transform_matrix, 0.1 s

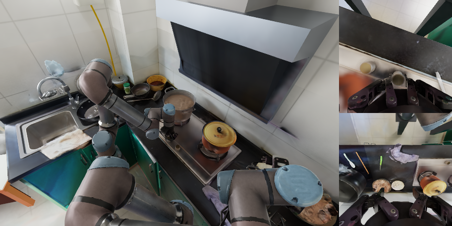R 371 -421 405, 46 -1 -89, 1 100 0, 87. L 410 211 28, 0 0 -100, -33 94 0, 38. Camera -48 -361 999, 45 56 -69, 78 -63 0
right matrix: -0.890 0.011 0.457 0.371 0.010 1.000 -0.005 -0.421 -0.457 0.000 -0.890 0.405; gripper: 0.087
left matrix: -0.942 -0.334 0.000 0.410 -0.334 0.942 0.000 0.211 0.000 0.000 -1.000 0.028; gripper: 0.038

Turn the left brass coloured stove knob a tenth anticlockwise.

left matrix: -0.942 -0.335 0.010 0.411 -0.335 0.942 0.002 0.212 -0.010 -0.001 -1.000 0.036; gripper: 0.052
